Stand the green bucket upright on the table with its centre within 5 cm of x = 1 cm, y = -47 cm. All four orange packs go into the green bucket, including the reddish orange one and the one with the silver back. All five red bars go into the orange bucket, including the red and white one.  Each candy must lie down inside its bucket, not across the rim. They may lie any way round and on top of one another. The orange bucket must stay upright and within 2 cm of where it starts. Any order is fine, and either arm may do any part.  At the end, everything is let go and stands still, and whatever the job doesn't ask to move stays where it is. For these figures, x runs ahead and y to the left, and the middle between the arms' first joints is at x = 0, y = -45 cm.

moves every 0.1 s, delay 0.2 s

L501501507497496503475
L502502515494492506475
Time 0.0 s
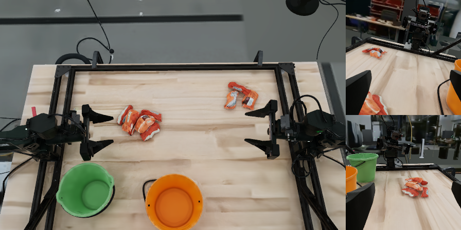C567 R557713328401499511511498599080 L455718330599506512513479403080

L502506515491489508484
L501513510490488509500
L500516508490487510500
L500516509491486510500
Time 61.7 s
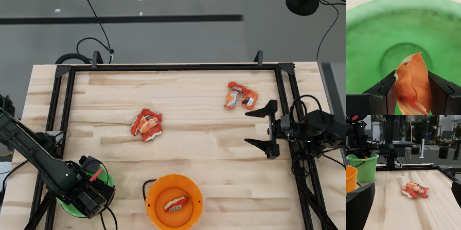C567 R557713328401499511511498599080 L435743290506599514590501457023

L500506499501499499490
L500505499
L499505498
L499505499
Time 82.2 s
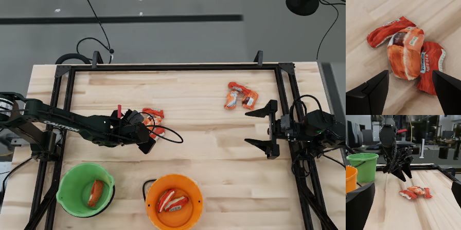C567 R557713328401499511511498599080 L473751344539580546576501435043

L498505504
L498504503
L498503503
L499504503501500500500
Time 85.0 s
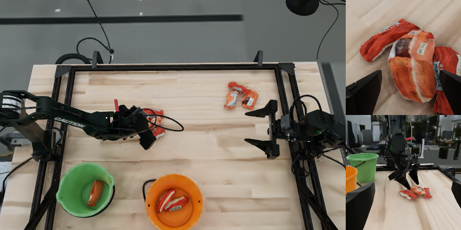C567 R557713328401499511511498599080 L476758350545579542567501426058

L503503502
L503503502
L503503502
L503504502
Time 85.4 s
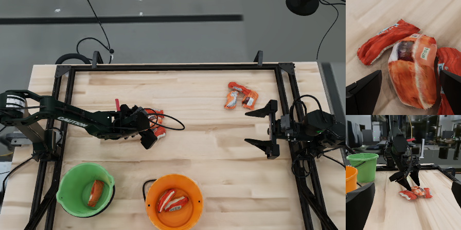C567 R557713328401499511511498599080 L477759351545579542567501426058

L503504502
L503504502
L503503501
L502504501
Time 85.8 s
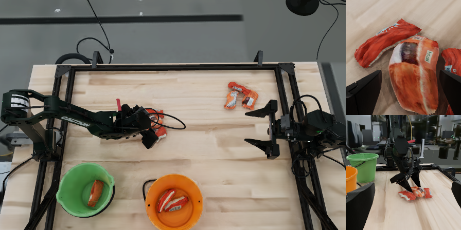C567 R557713328401499511511498599080 L478761352545579542567501426058

L502504502
L502504502
L501504501
L501504501
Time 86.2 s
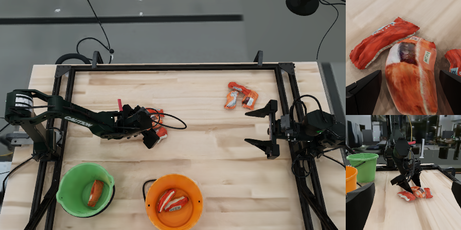C567 R557713328401499511511498599080 L479763352545579542568501426058

L501505501
L502505501
L501505501
L501503500
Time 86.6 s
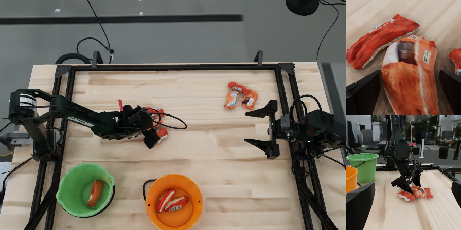C567 R557713328401499511511498599080 L479764352545579542567500426058

L500500500
L500500500
hold
hold
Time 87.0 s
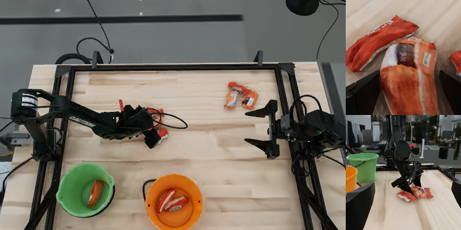C567 R557713328401499511511498599080 L480764353546578542568500426058

hold
L499501500500500500460
L500501500500500500460
L499501500500500500460
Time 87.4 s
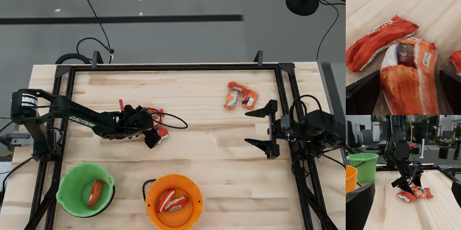C567 R557713328401499511511498599080 L480764353546578542567500426052

L500500500500500500460
L500501500500500500460
hold
hold
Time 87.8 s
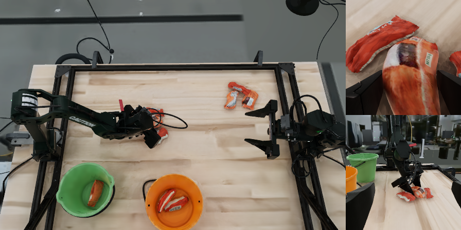C567 R557713328401499511511498599080 L480764353546578542567500426052

hold
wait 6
L495478493499501502490
L491456487497502504490
L490444484496504506490
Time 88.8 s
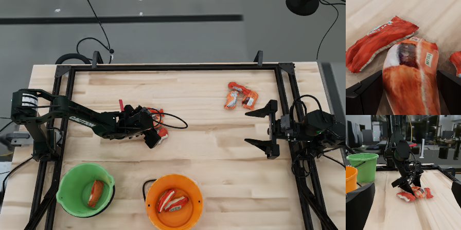C567 R557713328401498511511498599080 L480762352546578542567500426052

L490444485495504507490
L491443484495505507490
L488444483495505507490
L485448477496505507490
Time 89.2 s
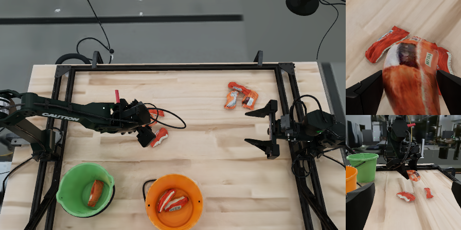C567 R557713328401498511511498599080 L475741346538586534562503422052

L481453471496505507490
L487473481497503504490
L496489494
L501499501
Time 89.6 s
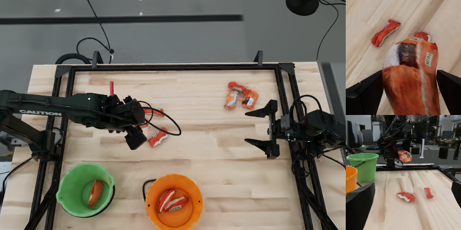C567 R557713328401498511511498599080 L468723336531591526557504418052

L502498500
hold
L501498500
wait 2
L492498489499501502490
L483496476498502504490
L480495471497503504490
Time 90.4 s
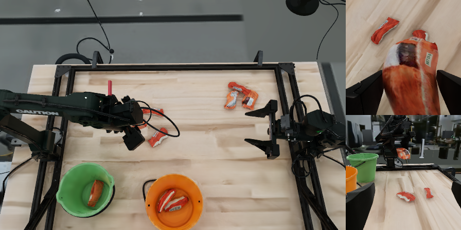C567 R557713328401498511511498599080 L468723335532591526556504417052

L479495471497503505490
L480495471497502505490
L480495471497503505490
L480496472497503504490
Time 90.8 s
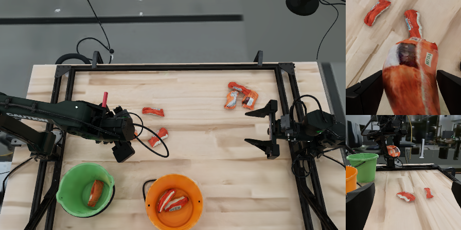C567 R557713328401498511511498599080 L459721323526594521553505415052

L479495471497503504490
L480496471497503505490
L480496471497502505490
L480496470497503505490
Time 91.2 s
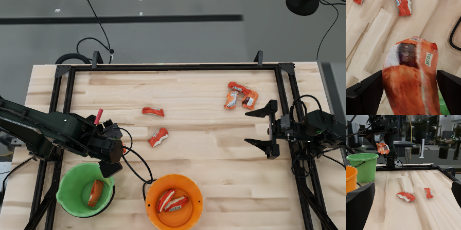C567 R557713328401498511511498599080 L451719312521596517549504413052

L480497472497503505490
L480498471497503505490
L479498470497502505490
L480498471497502504490
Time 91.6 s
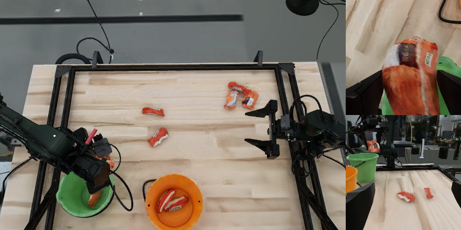C567 R557713328401498511511498599080 L444718300515598512545504411052

L483511476497503505490
L485523479497503505490
L488525482497503505490
L492528489497503505490
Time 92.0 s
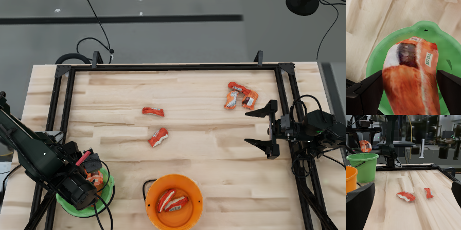C567 R557713328401498511511498599080 L436722290509599508541503409052

L495533495497503505490
L497533496497503504490
L498520497498501503490
L499515499499501502490
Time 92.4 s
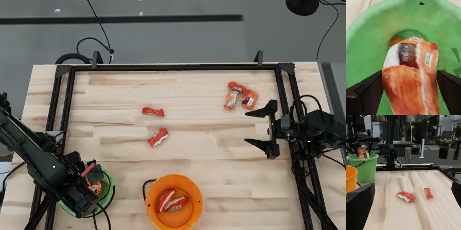C567 R557713328401498511511498599080 L434734287503600504539502408052

L500516499499501502490
L499517501
L500513499499501502490
L499511500
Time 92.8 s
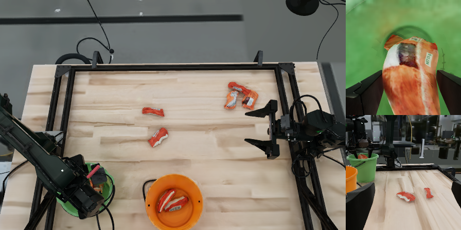C567 R557713328401498511511498599080 L434740286501600503537502407052

L499509500499501501490
L500507500
L500506500499501501490
L499505500
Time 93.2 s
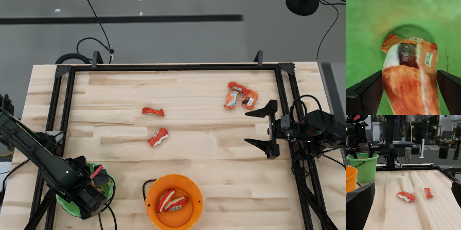C567 R557713328401498511511498599080 L434743286499600501536501407052

L499505500
L500506500
L500504500
hold
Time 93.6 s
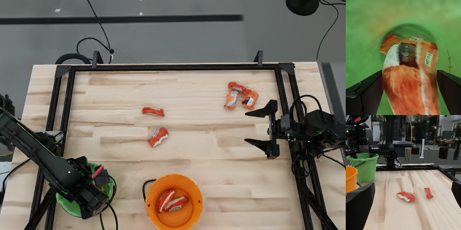C567 R557713328401498511511498599080 L434745286499600501536501407052

hold
hold
hold
L500500500500500501514
L500500500500500501511
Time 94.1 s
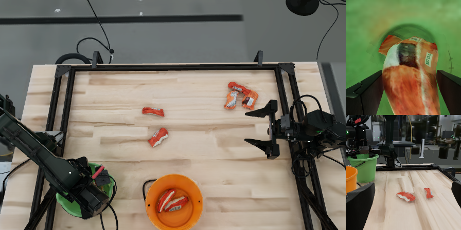C567 R557713328401498511511498599080 L433746286499600501536501407052

L500500499500500500509
hold
hold
hold
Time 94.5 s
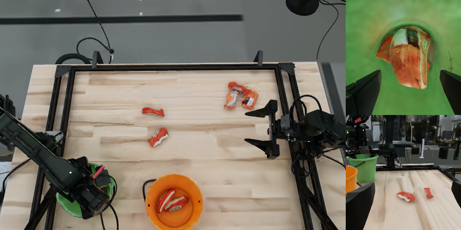C567 R557713328401498511511498599080 L434746286498600501536501407059

L501478503500503498500
L502455505500505496500
L508447515500507493500
L513452525501507493500
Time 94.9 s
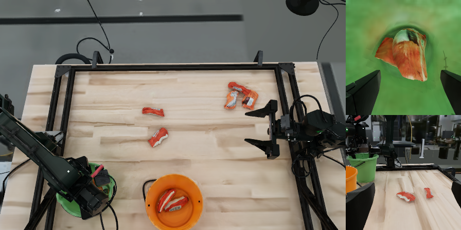C567 R557713328401498511511498599080 L434737287501600500533500405061

L516469531501507493500
L516483532501506494500
L516490532501505495500
L510493520500503497500
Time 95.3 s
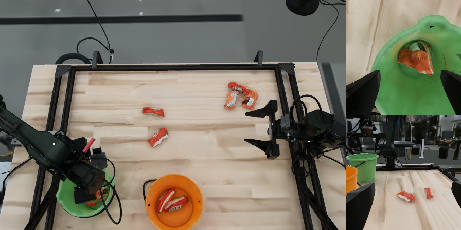C567 R557713328401498511511498599080 L440724298510599501524498403061

L511497520500503497500
L514500526500504496500
L517500534501505495500
L510500521501504497500
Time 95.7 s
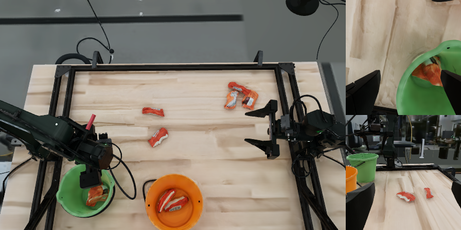C567 R557713328401498511511498599080 L445722308515599500519497402061

L510502520500503497500
L513504526500504496500
L517505533500505495500
L510503520500504496500
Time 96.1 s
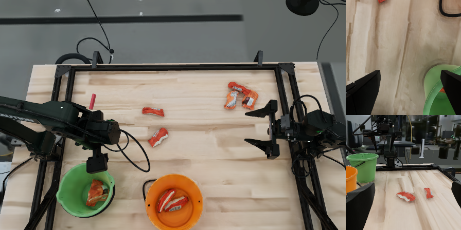C567 R557713328401498511511498599080 L450723319520598500515497401061

L510507520500504497500
L513511525501504496500
L516513531501505495500
L510508518500503497500
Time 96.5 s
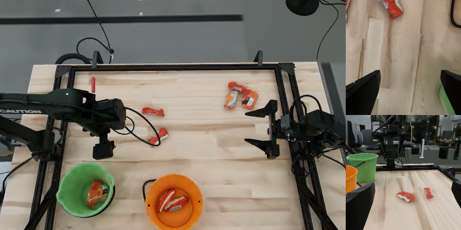C567 R557713328401498511511498599080 L456726329526597499508497400061

L509511517500504497500
L512516522500505496500
L514520529500505495500
L509512518500503497500
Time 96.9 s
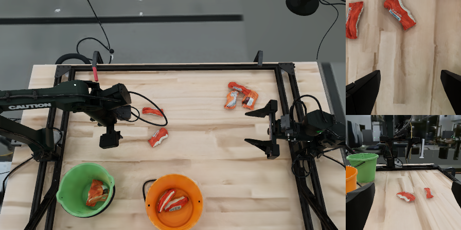C567 R557713328401498511511498599080 L460731338531595498503497400061

L508514516500503497500
L511520520500504496500
L513525525501505495500
L509515516501504497500
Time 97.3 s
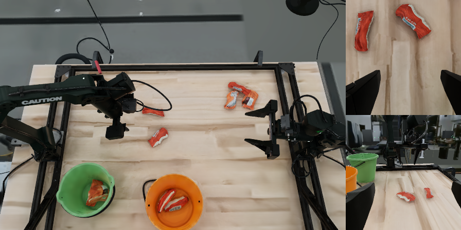C567 R557713328401498511511498599080 L464738346535593496498496400061

L508515515500504497500
L511519520500504496500
L512522524500504495500
L508515516501504496500
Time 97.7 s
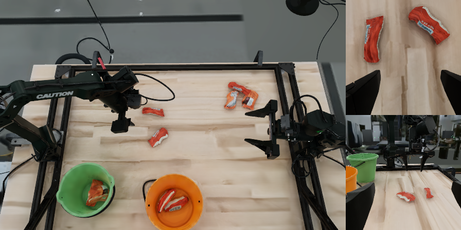C567 R557713328401498511511498599080 L469745354540592494493497400061

L506512513501503497500
L506512511
L506512511500502498500
L505510510
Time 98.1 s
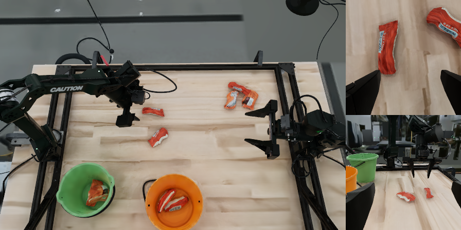C567 R557713328401498511511498599080 L472751359543590493489498401061

L505507507
L504505506500501499500
L503504505
L502504504
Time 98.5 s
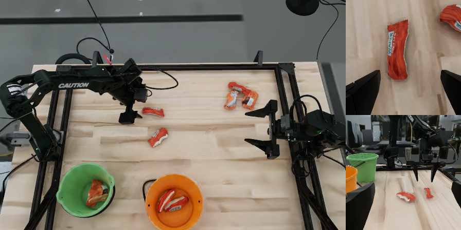C567 R557713328401498511511498599080 L473754362545589492487498401061

L502503504500501499500
L502503504
L502503504
L502504503
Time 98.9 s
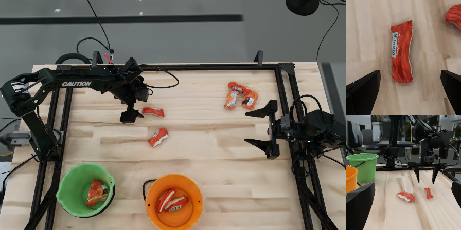C567 R557713328401498511511498599080 L474756364546589492486498401061

L501502501
hold
hold
hold
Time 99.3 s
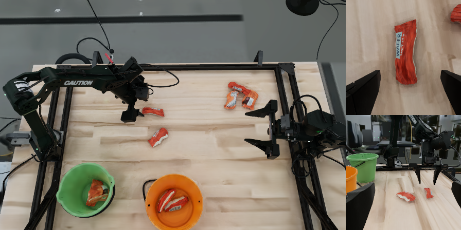C567 R557713328401498511511498599080 L475757365546589492486498401061

L501502500500501499484
L503503501500501499484
L503504500500501500490
L503504500
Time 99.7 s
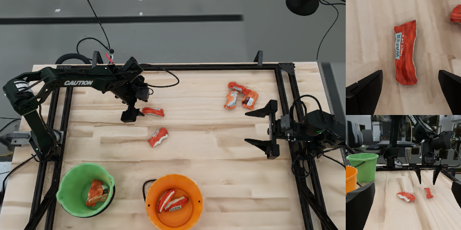C567 R557713328401498511511498599080 L475757365547588491485498401047

L503504501
L503504501
L503504501
L503503501
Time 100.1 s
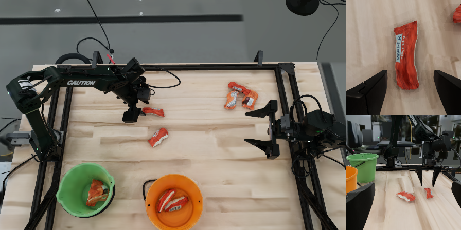C567 R557713328401498511511498599080 L476759365546588491485498401046

L503504501
L503504500
L503504500
L502504501
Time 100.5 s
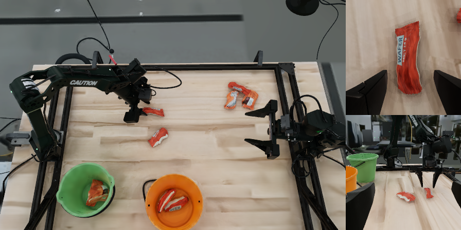C567 R557713328401498511511498599080 L477760365546588491484498401046

L502505501
L502505500
L502505501
L501504501
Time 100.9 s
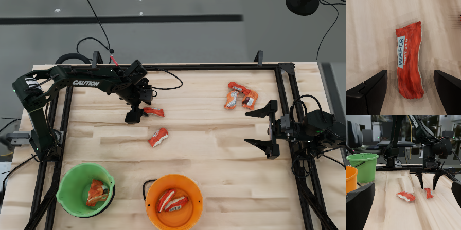C567 R557713328401498511511498599080 L478762365546588491484498401046

L501505500
L500505500
L500506500
L500505500
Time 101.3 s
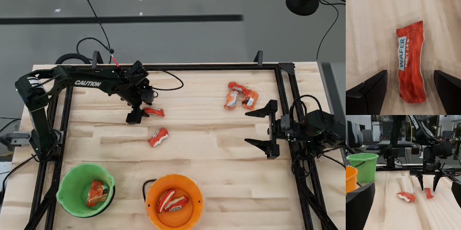C567 R557713328401498511511498599080 L479764366546588491484498401046

L500505500
L500505500
L500500500
L500500500500500500500
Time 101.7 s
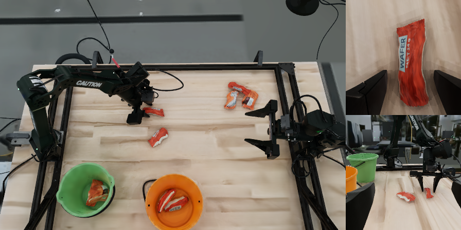C567 R557713328401498511511498599080 L479765366547588492484499401046

hold
L499501500
hold
hold
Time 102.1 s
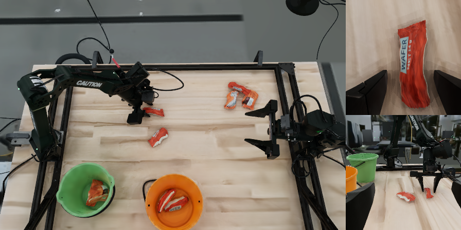C567 R557713328401498511511498599080 L479765366547588492484499401046

L500500499500500500460
L500500500500500500460
L499501500500500501467
L500500500500500500474
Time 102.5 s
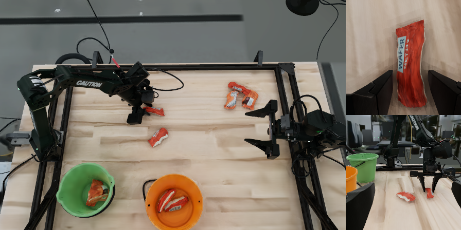C567 R557713328401498511511498599080 L479765366547588492484499401028

L500500500500500500474
L499501500500500500474
L500500500
hold
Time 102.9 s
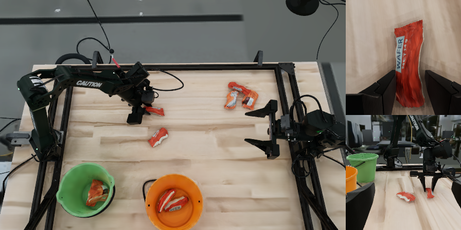C567 R557713328401498511511498599080 L479765366547588492484499401028

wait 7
L502478492500501502490
L504457483501502503490
L506444479502502504490
L506444480502502505490
L507444479502503505490
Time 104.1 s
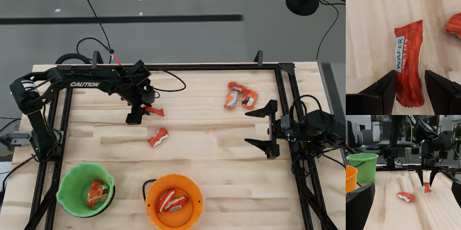C567 R557713328401498511511498599080 L480752361543590492482499402028

L507445478501503505490
L508450471501503505490
L509453466502503505490
L506473478501502503490
